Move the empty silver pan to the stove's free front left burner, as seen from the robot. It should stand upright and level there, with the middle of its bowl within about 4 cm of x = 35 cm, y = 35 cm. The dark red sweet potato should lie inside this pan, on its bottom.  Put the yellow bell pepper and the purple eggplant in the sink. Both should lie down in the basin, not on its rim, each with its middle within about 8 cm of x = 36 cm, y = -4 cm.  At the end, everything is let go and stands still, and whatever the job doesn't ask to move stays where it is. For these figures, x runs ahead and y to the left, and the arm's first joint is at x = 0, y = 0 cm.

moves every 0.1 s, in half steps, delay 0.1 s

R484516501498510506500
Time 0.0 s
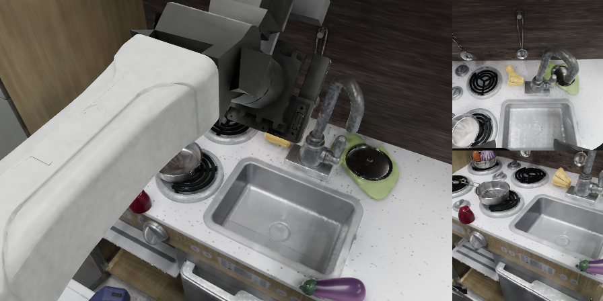C548 R516594345534568565588500453073

R470530504495518510500
R437558511491526520500
R413588512485534525500
R397616511478538531500
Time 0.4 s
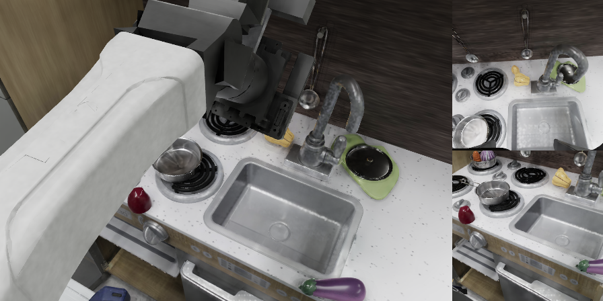C548 R509595348534569564587504450073

R393634509472540533500
R399640509470540531500
R406638507469538528500
R432628507473530521500
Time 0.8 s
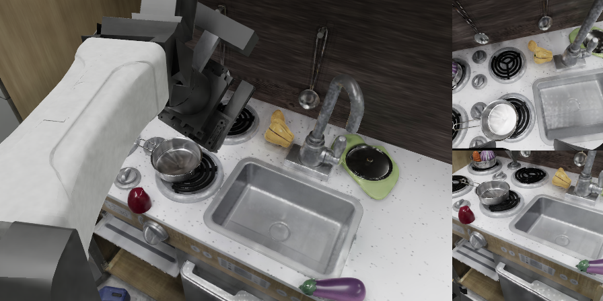C548 R490609353528578555580512441073

R456620508477524515500
R486602499482518507500
R502584498486512501500
R506560494488508499500
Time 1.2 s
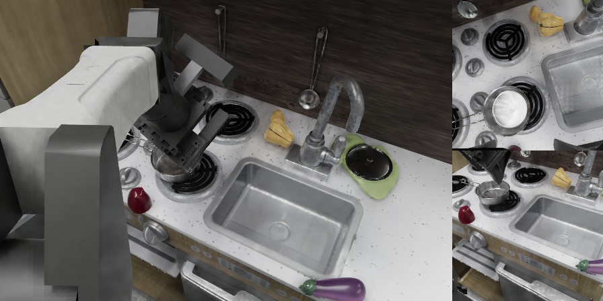C548 R482623356526585545574513434073

R506544490490506497500
R505538488490506497500
R505536484490506497500
R505538482488506497500
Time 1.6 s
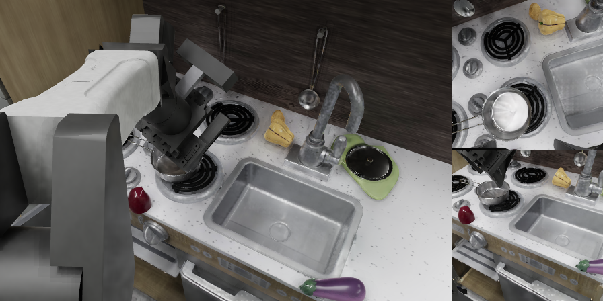C548 R482625357526585545573514433073

R505538482488506497500
R505534482488504497500
R503524486492502500500
R500510494
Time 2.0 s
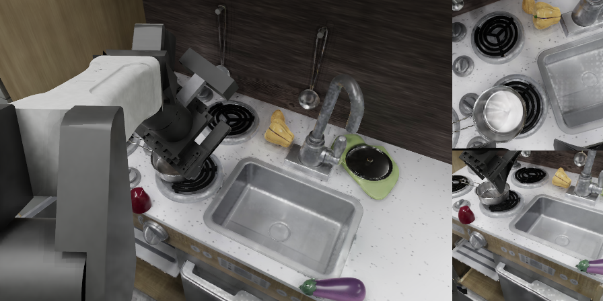C548 R483629356527587541572510431073

hold
hold
hold
R503514514502500500475
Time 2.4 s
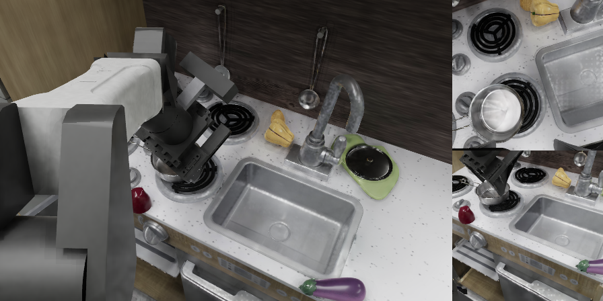C548 R483630355528587540571510431073

R508530530504498500475
R512544537504498500487
R514548535504498500508
R516542531
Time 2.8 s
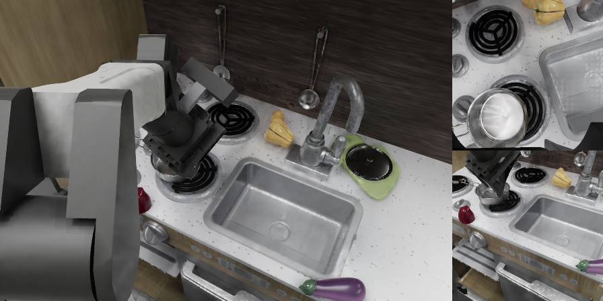C548 R483635358528587540571509431049

R520538531
R519536527502496500500
R517536521
R511524515
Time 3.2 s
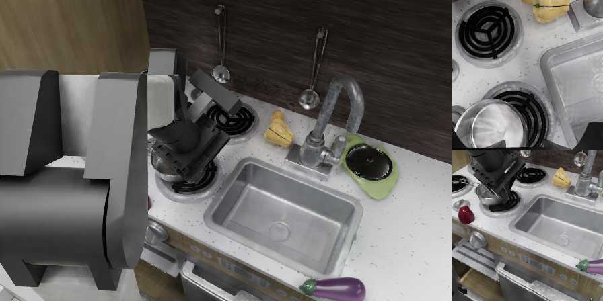C548 R485642361529587540570509429048

R507510510
R506500508
R504498506
R504500502
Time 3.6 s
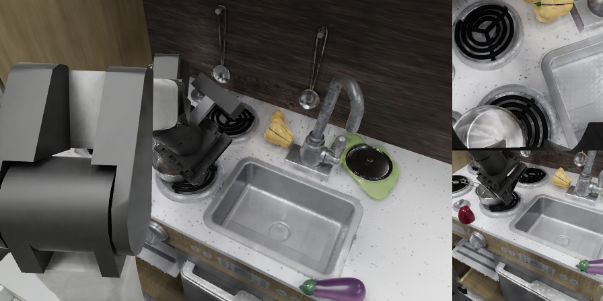C548 R486644362529587540570509430048

R504500502
R502500502500496502460
R498500500500496502460
R498500500500498502466
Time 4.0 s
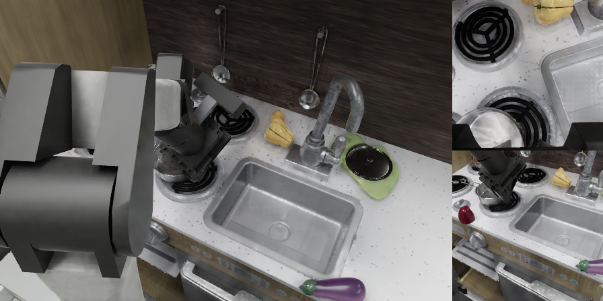C548 R487644363528587541571509431023

R498500500500500500488
hold
hold
hold
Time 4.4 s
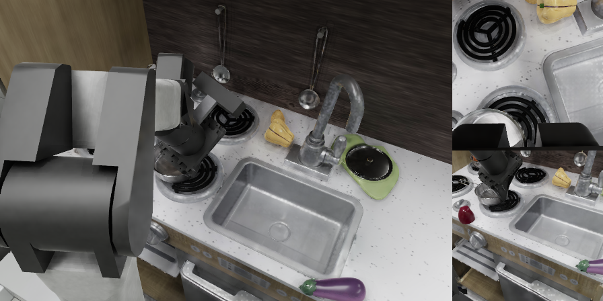C548 R486644363527587541572510431004

R500480494496500500496
R499460488494500500496
R500440494496500500496
R500422504502500500496
R501426510
R500440506506500500496
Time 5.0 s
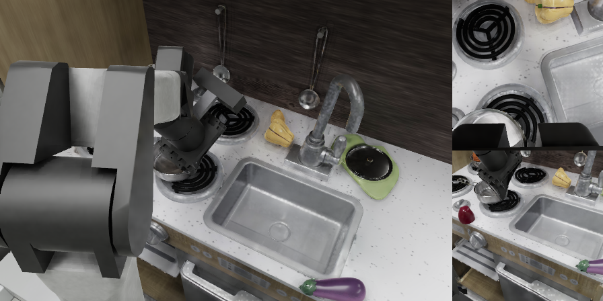C548 R486641362527588538572508431004

R500452500
R500460500
R500460502
R500458506506500500496
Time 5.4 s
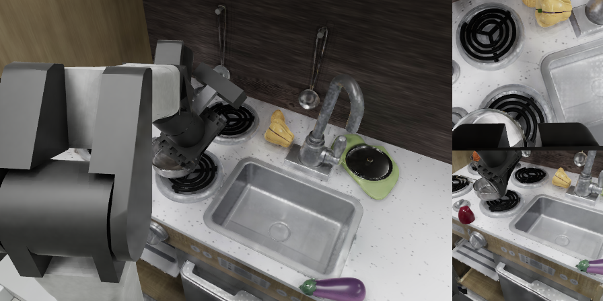C548 R486639362527589538572507431004

R502462508508500500496
R500472506506500500496
R500490500
R500502496
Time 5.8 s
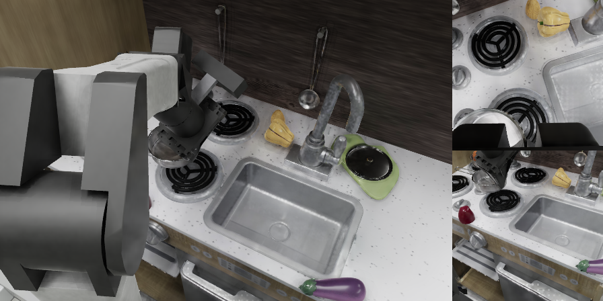C548 R486634363527587541572510431004

R500506496
R500506498
R500504500
R500504500
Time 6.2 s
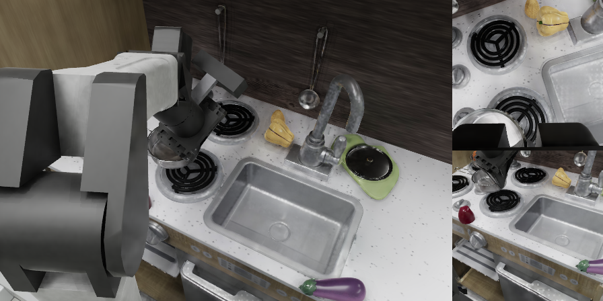C548 R486634363527587541572510431004

R500504500
R500504500
R500504500
R500504500
R500504500
R500504500
R500504500
R500504500
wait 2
R500504500
R487502511500482500496
R473502523500462500496
R454500540500438500496
R437498559502420500496
R422492578504410500496
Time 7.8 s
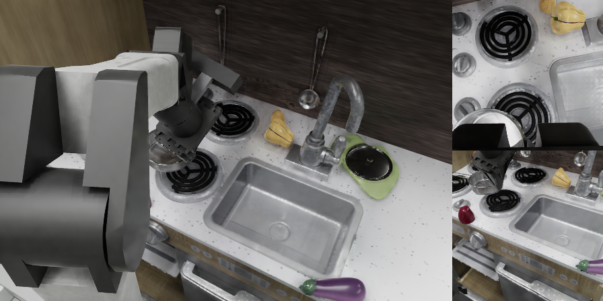C548 R484635363520589541582508443004

R409486588508402500496
R397486593506402502496
R393488591504404502496
R383492598502412502496
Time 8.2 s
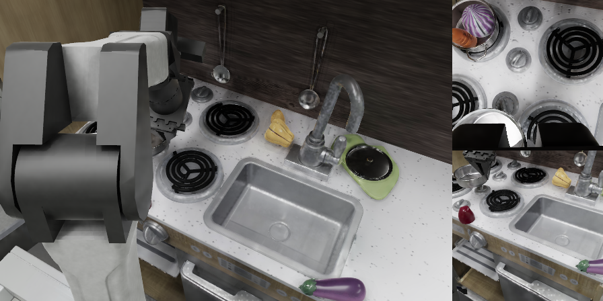C548 R473633377499588548598510485004

R375496596500418500496
R398526571500442500496
R428554544498462500496
R464574502492480500496
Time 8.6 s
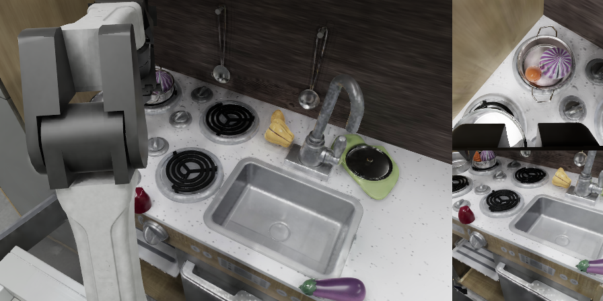C548 R456633395481585548597510521004

R482576497492490500496
R490548501498494500496
R490530503
R490522505
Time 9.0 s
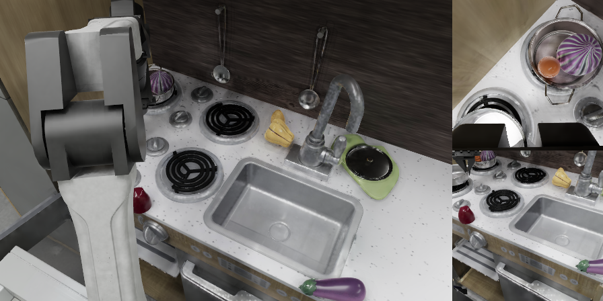C548 R454641394479588543596511526004

R490522503
R490522501
R490522501
R492522498500498500526
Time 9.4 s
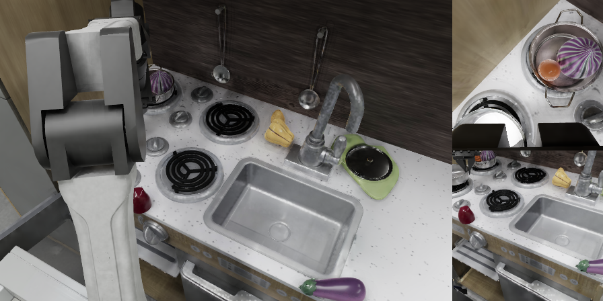C548 R454641394478587544596511526004

R494518496498498500526
R496508498500498500522
hold
hold
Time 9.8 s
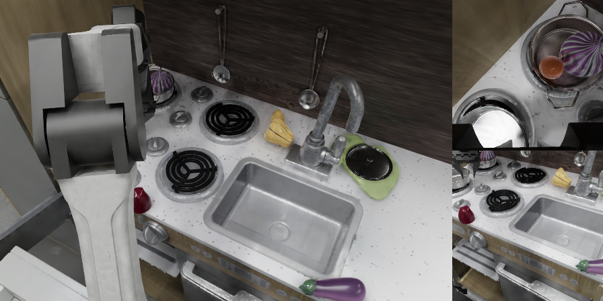C548 R453644394478587544596511527031

hold
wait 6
R501478488494500498500
R503458478490502497500
R505410484492504498500
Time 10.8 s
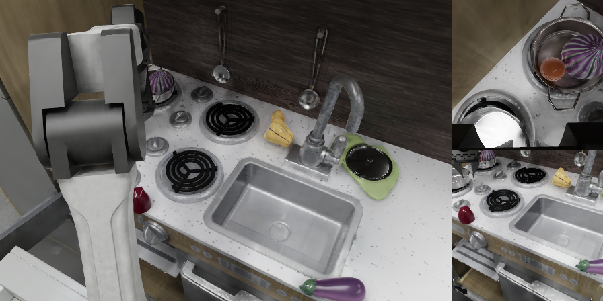C548 R453643394477587543596511527029

R506362494498506498500
R512356469508516496540
R520376427512528495540
R527426365506538492531
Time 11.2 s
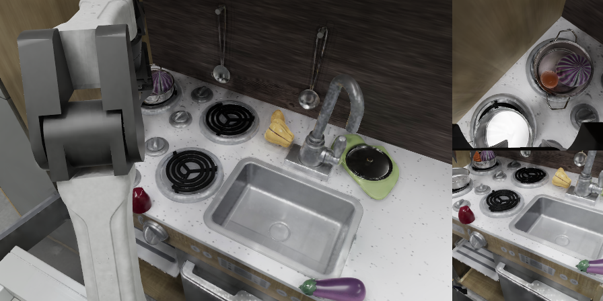C548 R453629394478586545596511526053

R530458347506544490510
R532482351510548491500
R533490362514550491500
R532490373518550491500
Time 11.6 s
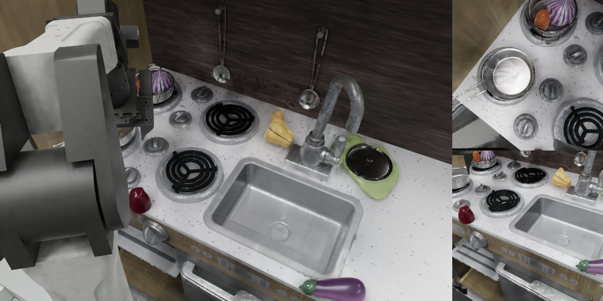C548 R456627365490589544599506512072

R530486381522550491500
R526502419524542495500
R525522449522538497500
R523532487516528497500
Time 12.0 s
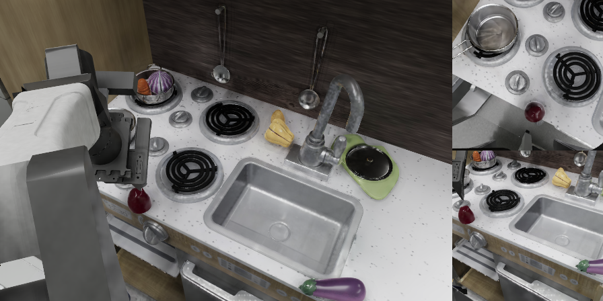C548 R458630343501588548600501496072

R516530509510520499500
R509506522512514501500
R507494526512512501500
R507494516510512501500
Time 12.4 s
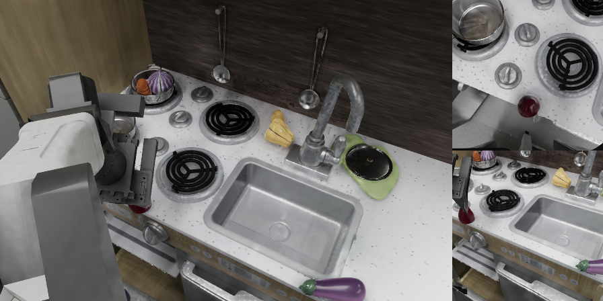C548 R460636341505587550600500491072

R509496510506512498500
R512498509504512498500
R512498507504510498500
R510498505504508498500
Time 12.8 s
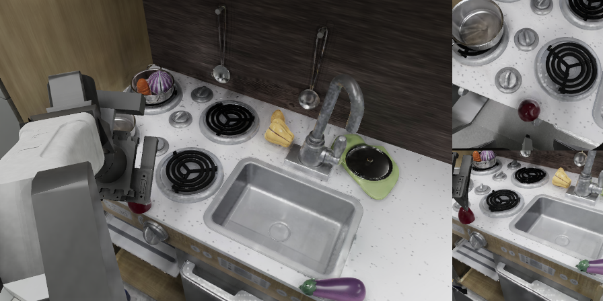C548 R460635342506586551599500489072

R506498502502506500500
hold
hold
hold
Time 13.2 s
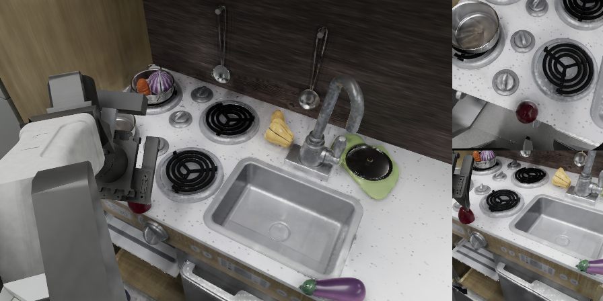C548 R460635342507585552599499487072

hold
R501510518504498500500
R504524536506498500500
R506538542
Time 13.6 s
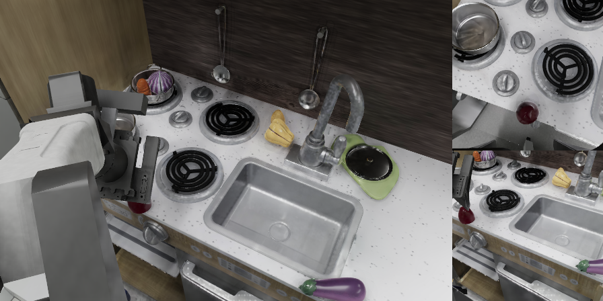C548 R460636343507585553599500486072

R510548541
R506546536
R504542538502494500500
R500540532500492502500
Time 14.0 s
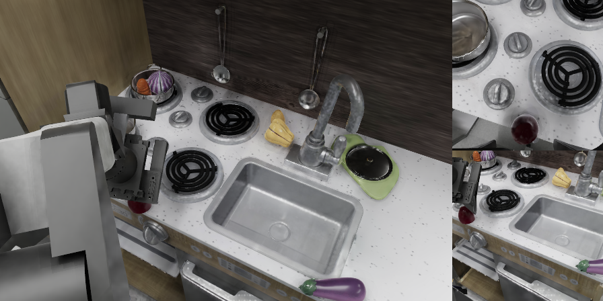C548 R462643348509585552599499484072

R501540526498492502500
R499524518500492502500
R495512512500492502500
R494504506502492502500
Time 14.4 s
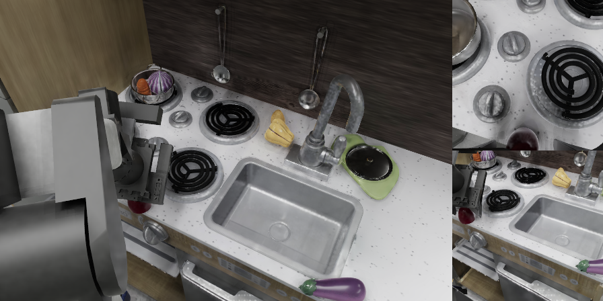C548 R463648351511585552598498483072

R494504504500492502500
R494506502498492502500
R494506500498492502500
R494506500498492502460
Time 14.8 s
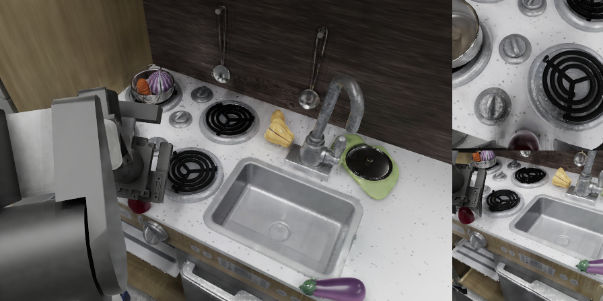C548 R463648352510584553599499484072

R496504500498494502460
R500504498498498502460
R502502498498500500462
R502502498498500500467
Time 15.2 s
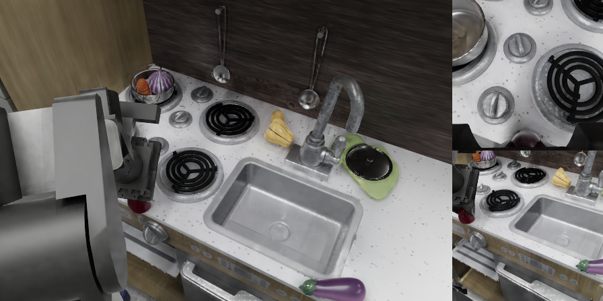C548 R462649352508585553599499486033

R502502498498500500468
R502502498498500500468
R503486490496502498490
R505470484492502498490
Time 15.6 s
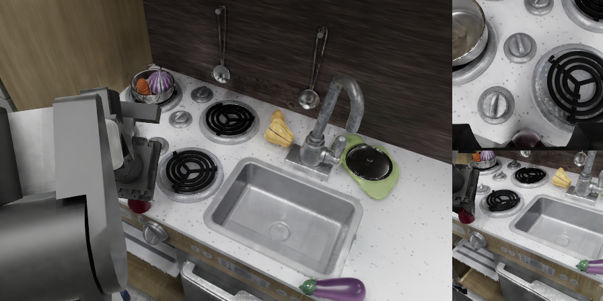C548 R462649352507585553599500487033

R505442484492502498490
R503416486494500500490
R498404502504500500490
R497402512510500503490
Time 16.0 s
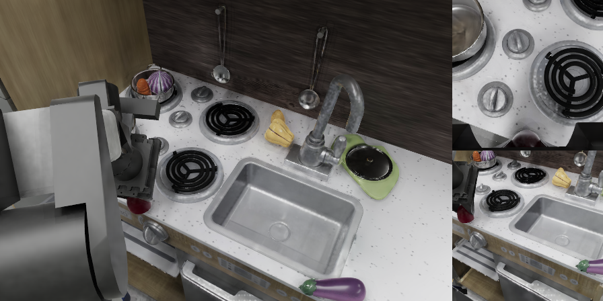C548 R463645351508587549599498487033

R498430506506500502490
R498456498
R500468494
R500470494
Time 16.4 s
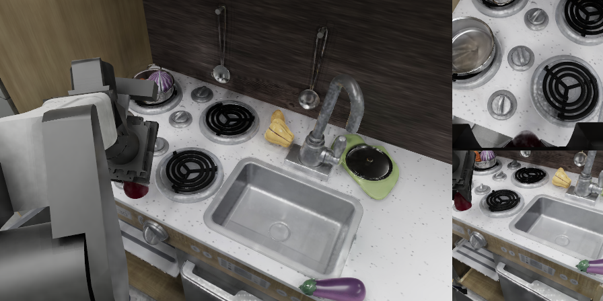C548 R463638353508586551599499487033

R500468500
R500468502
R498468504506500500490
R498476504506500500490
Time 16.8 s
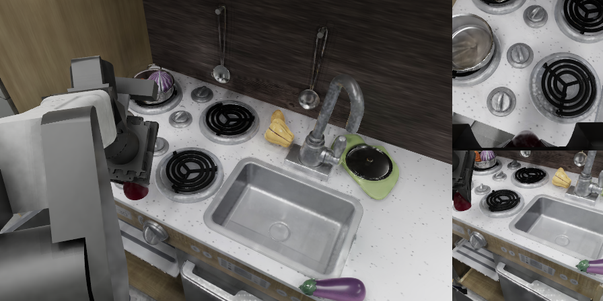C548 R463636352508586551599499487033

R500488502
hold
R498504498
hold
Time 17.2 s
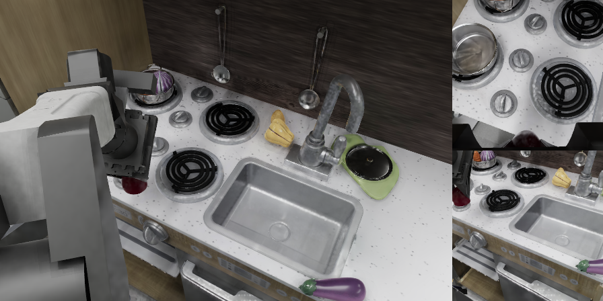C548 R463634352507585552599500487033

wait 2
R487498523498502500490
R478494545
R459486588496502498490
R442488611494504498490
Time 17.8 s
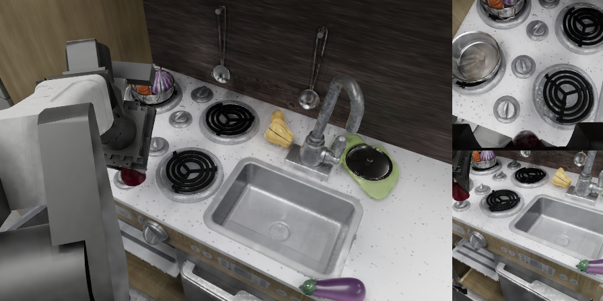C548 R461631357507585553599500487033

R431488629492504498490
R433488633494506498490
R442512623496508498490
R448538614498508496490
